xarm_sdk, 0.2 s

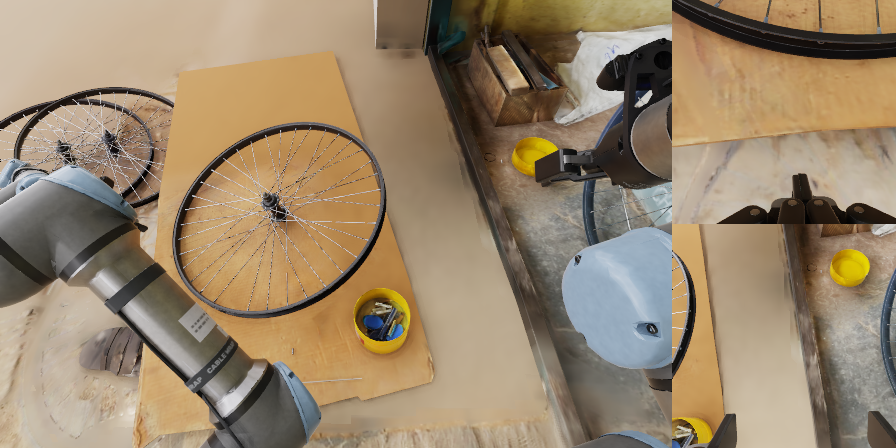R 379 -291 446, 48 -2 -88, -1 -100 2, 88. L 615 604 -14, 8 -56 -82, -99 -14 0, 1. Camera 13 3 871, 57 6 -82, 3 -100 -5
right.set_servo_cartesian([378.6, -291.3, 446.1, 179.0, -28.6, 0.0])
right.set_gripper_position(850)
left.set_servo_cartesian([615.2, 604.5, -14.4, -179.7, -34.7, -82.2])
left.set_gripper_position(6)

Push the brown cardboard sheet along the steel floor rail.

left.set_servo_cartesian([616.5, 585.4, -24.6, -180.0, -34.9, -82.0])
left.set_gripper_position(4)
